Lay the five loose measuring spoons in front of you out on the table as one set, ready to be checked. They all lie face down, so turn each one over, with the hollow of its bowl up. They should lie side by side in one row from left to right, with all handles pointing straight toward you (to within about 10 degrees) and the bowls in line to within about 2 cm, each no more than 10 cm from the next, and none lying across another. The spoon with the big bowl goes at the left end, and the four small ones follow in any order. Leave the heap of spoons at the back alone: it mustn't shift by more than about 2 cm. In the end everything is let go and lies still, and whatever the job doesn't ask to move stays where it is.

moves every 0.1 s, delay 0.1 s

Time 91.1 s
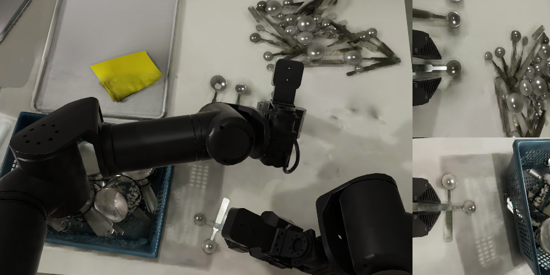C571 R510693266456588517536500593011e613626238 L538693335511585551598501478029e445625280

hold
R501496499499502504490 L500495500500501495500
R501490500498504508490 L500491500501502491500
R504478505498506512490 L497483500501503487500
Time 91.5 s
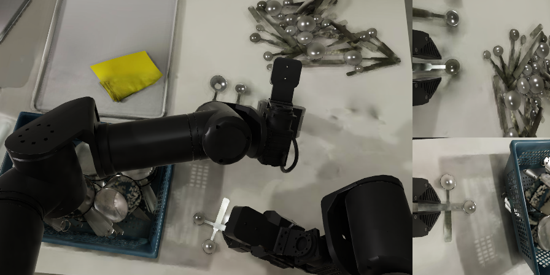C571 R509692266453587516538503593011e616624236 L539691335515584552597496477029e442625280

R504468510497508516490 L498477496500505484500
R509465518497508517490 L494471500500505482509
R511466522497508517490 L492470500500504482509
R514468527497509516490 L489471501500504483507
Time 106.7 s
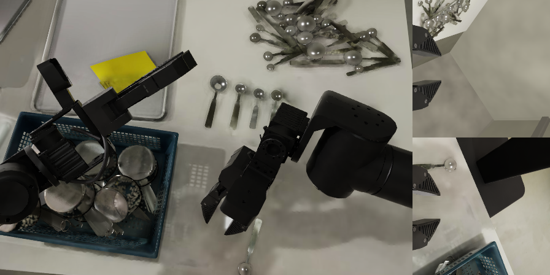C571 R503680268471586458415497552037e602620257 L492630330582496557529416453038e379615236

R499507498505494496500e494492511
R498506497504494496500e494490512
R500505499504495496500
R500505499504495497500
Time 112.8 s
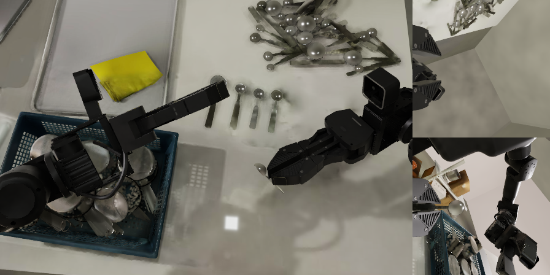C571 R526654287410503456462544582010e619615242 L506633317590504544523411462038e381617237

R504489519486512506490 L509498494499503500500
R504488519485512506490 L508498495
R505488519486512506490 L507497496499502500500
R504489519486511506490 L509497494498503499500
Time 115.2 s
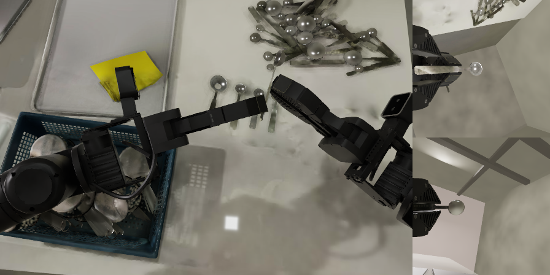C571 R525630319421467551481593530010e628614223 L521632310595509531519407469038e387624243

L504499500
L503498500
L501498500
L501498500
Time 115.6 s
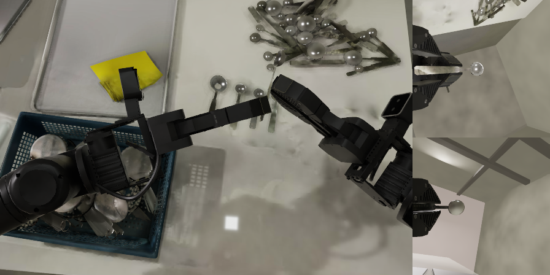C571 R525630319421467551481593530010e628614223 L522632310595509531519407469038e388625243

L501498500
L501498500
L501498500
L501498500
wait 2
R500500501 L500498500500500500463
L500498500500500500463
L500498500500500500473
L500498500500500500490
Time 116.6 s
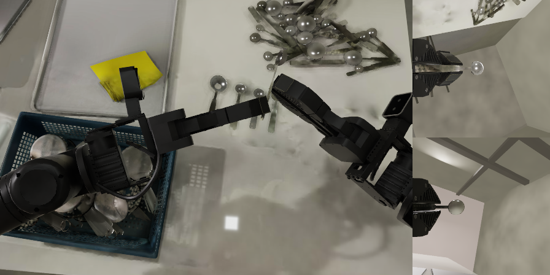C571 R526630319421467552481593530010e628614223 L522632310595509531519407469011e388625243

L500499500500500500490
L500499500500500500490
hold
R499499500500500500519
R499499499500500500519
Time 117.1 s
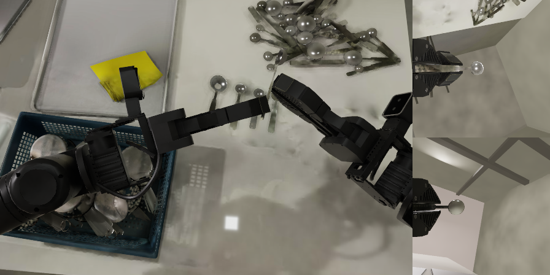C571 R526630319421467552481593530011e628614223 L522632310594509532519407469011e388625243

R500499499500500500516
R501500500500500500507
hold
hold
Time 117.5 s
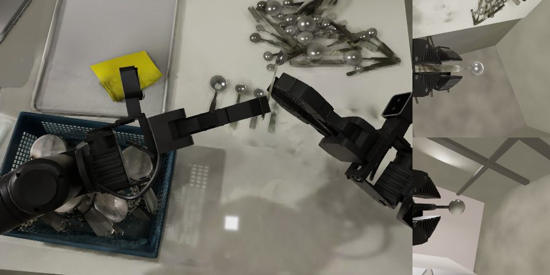C571 R525630319421467552481593530028e628614223 L522632310595509531519407469011e388625243

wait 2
R503501499502499499509 L495500502500499504490
R506501498503498499509 L491501504501498509490
R514503498503497498506 L499512508502498514490
R520503497504496497500 L508524510502498517490
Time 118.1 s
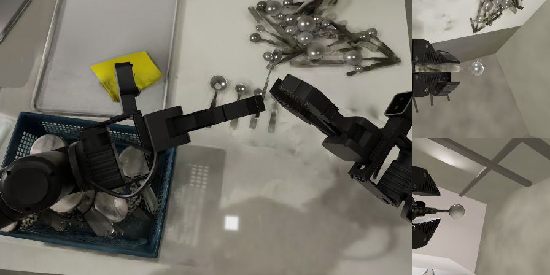C571 R527630318419466549481593532036e628613223 L520633311593518533529409469011e387623244

R525503498505497497500 L516529508502497518490
R525502499505497497500 L519530507502497518490
R516502500503498498500 L515518502501499510490
R516500500503498498500 L514518504501498510490
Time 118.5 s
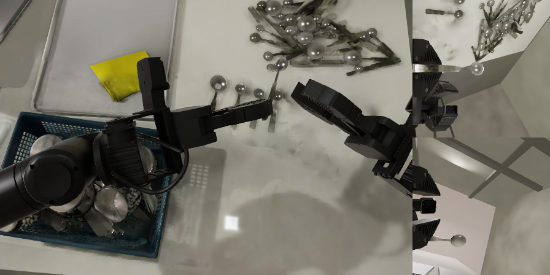C571 R536631317416466542482591537036e630610223 L526644314584539537551420469011e394628250

R520500497504497498500 L517528506502497516490
R517501500503499498500 L515519501501499511490
R516500500503498498500 L514519502501499511490e525513510
R520500497504496498500 L517528506502497516490e534516514
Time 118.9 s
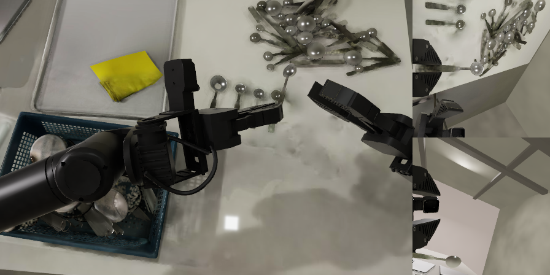C571 R543631316414466538482590540036e630608223 L531653316574553541566432469011e403632256

R517500500503499498500 L516518503501498510490
R516500500503499498500 L514520502500499511490
R520499497504497498500 L515529504501497516490
R517500500503498498500 L515519501501499511490
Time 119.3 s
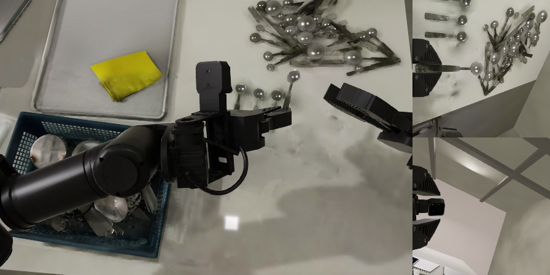C571 R550631315412466533482588544036e631607223 L537662318561566545579446471011e414636261

R516499501503498498500e499502501 L513522500501499511490
R520499498504497498500 L513529505502497516490
R516500500503499499500 L514522499500499511490
R515501500503498498500 L511523501501498512490e530505504
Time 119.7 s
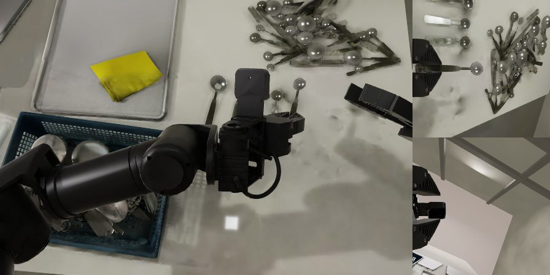C571 R557630315410466528483586548036e631606224 L542671319547575547588462472011e428638266

R520499498504496498500 L510531504502497517490e540504505
R516499501503498499500 L512523498500499511490
R511499501503498499500 L505519501501498512490
R512500499504497498500 L502522503502497517490
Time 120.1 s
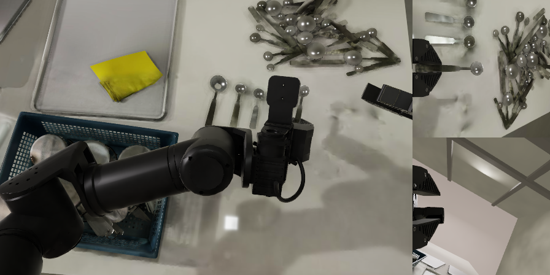C571 R564630314409467523482584551036e630606226 L546680320531581550595480475011e440639268

R511500501504497498500 L505518499502498516490
R506500500503498498500 L501513500501498513490
L500513500501499507490e511491507
L500515500e502494506
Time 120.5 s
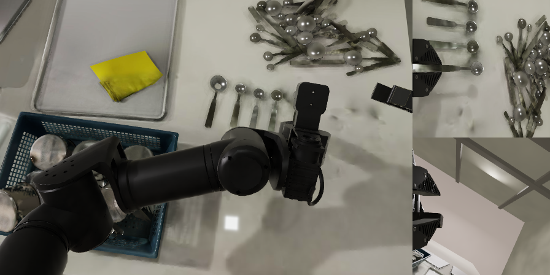C571 R567630314407468518482582554036e629607228 L547686320513585552598499478011e451637270

L498515501
L498513501
L499509500
L499508498
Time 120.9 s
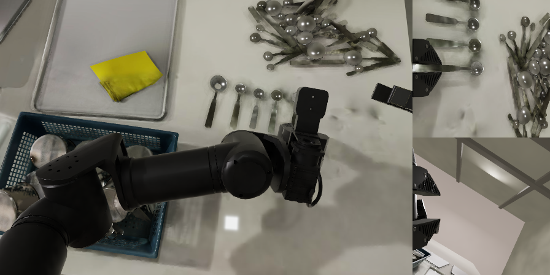C571 R567630314407468518482582554036e630606228 L547690321512584553598500478011e451636271

L500507497e499495504
L500507497e499494506
L498502501500500501519
L498502501500500501519
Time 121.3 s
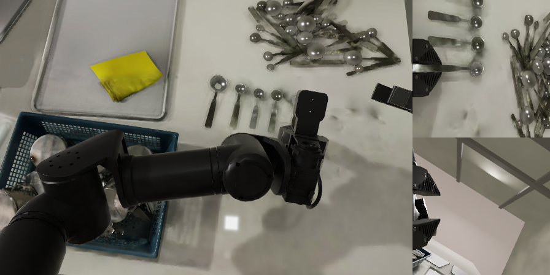C571 R567630314407468518482582554036e630606228 L547692320512584552598500478012e451635272

L498502501500500500516
L499502500500500500507
hold
hold
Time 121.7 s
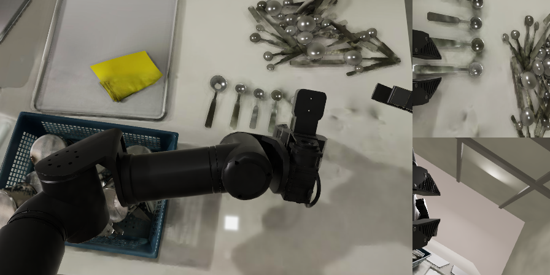C571 R567630314407468518482582554036e630606228 L547692320512585552598500478029e451634273

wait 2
L499495499
L498488500
L489478504
L481471508
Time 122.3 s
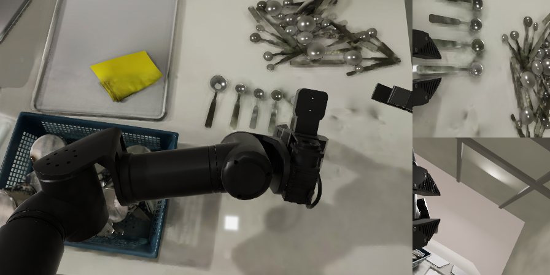C571 R567630314407468518482582554036e630606228 L546689320512585552597500478030e449633273

L482475508
L480479508e479485511
L473481509e472483511
L470481512
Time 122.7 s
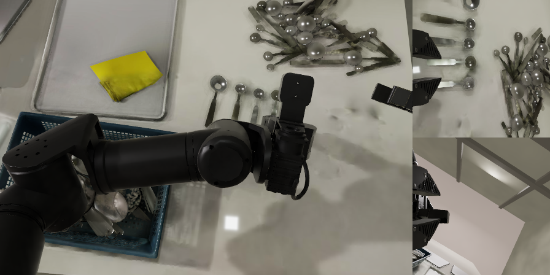C571 R567630314407468518482582554036e630606228 L537681322512585551598500478030e441630276

L471483509
L469485510
L469486511
L469486510e470482502
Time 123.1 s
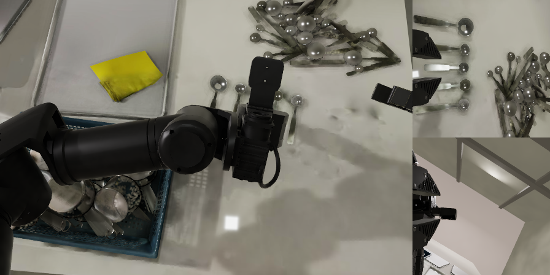C571 R567630314407468518482582554036e630606228 L524675326512585552598500478030e429625278

L468486510e469480501
L468488511
L468490509
L467488510
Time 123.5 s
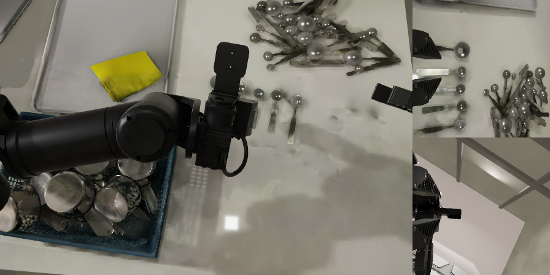C571 R567630314407468518482582554036e630606228 L511671329512585552598500478030e417619277

L468488511
L468488511
L467488510
L468488510e475481491
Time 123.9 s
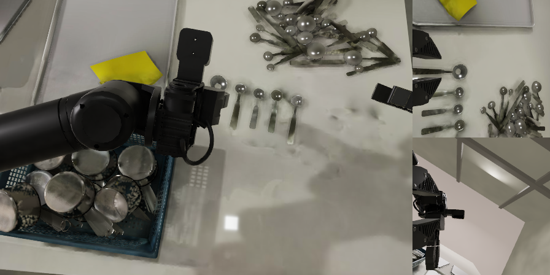C571 R567630314407468518482582554036e630606228 L498667332512585551597500478030e405613273

L469487510e477480491
L469487510
L473489508
L482491506
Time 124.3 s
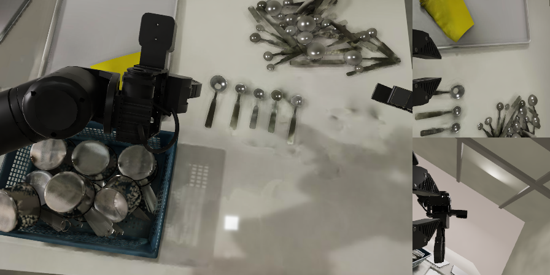C571 R567630314407468518482582554036e630606228 L485663336512585552598500478030e396606269

L487491505
L489490504
L489489505
L491491504
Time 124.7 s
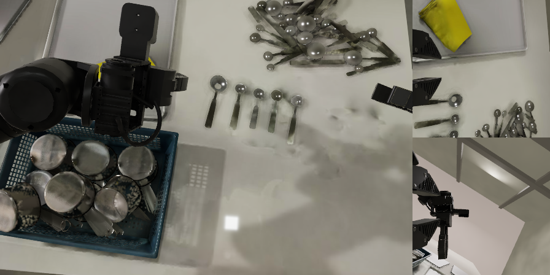C571 R567630314407468518482582554036e630606228 L480660337512585552598500478030e393604267

L493493503
L494494503
L496496502
L497495502
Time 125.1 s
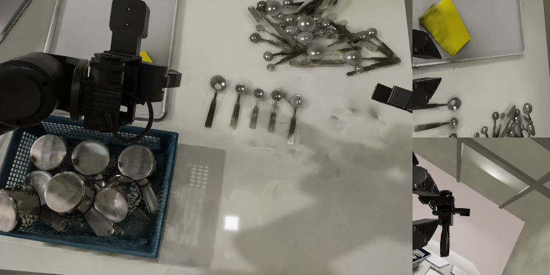C571 R567630314407468518482582554036e630606228 L477658338512585552598500478030e391602266

L498495501
L498493502
L497493502
L497495502
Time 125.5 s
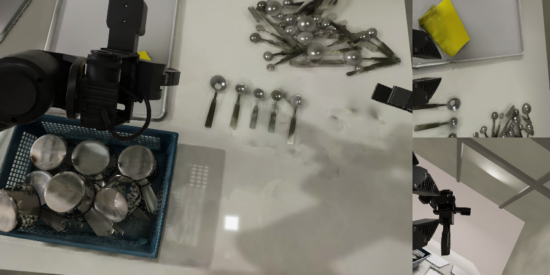C571 R567630314407468518482582554036e630606228 L477656338512585552597500478030e391601266

L498497502
L499498501
L499498501
L499498501
L499498501
L499498501
hold
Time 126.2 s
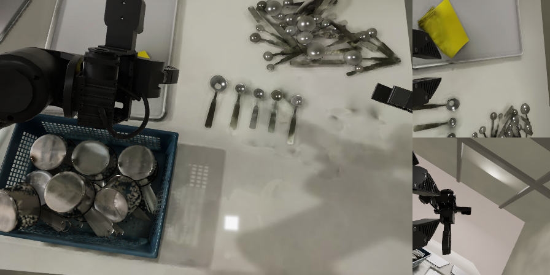C571 R567630314407468518482582554036e630606228 L476655338512585552598500478030e391601265

hold
hold
hold
hold
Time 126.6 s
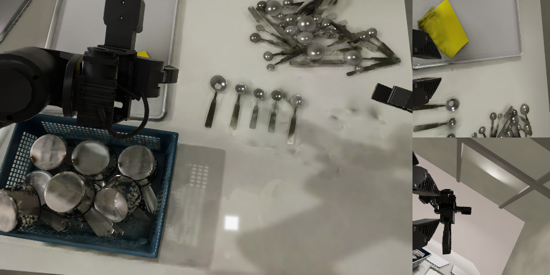C571 R567630314407468518482582554036e630606228 L476655338512585552598500478030e390601265

hold
hold
hold
hold
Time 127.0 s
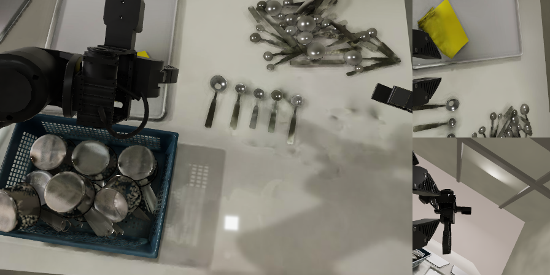C571 R567630314407468518482582554036e630606228 L476655338512585552598500478030e390601265

hold
hold
hold
hold
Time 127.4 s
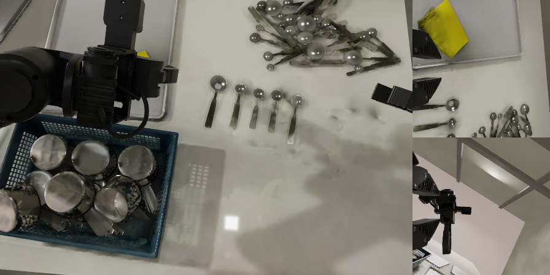C571 R567630314407468518482582554036e630606228 L476655338512585552598500478030e390601265

done
